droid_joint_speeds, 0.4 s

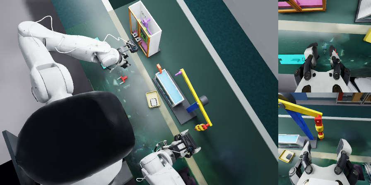R joints 25 -57 -66 -132 72 40 -80, 423 -177 212, 94 8 -34, 8 -100 0, 90. L joints -73 21 98 -124 22 36 -45, 323 364 92, 42 3 -91, 7 -100 0, 35. Camera 187 -75 1213, 10 21 -97, 90 -45 0

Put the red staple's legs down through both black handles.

[0.00, 0.00, 0.00, 0.00, 0.00, 0.00, 0.00, 0.25, -0.97, 0.27, 0.75, 0.27, 0.22, 0.08, -0.99, 0.70]
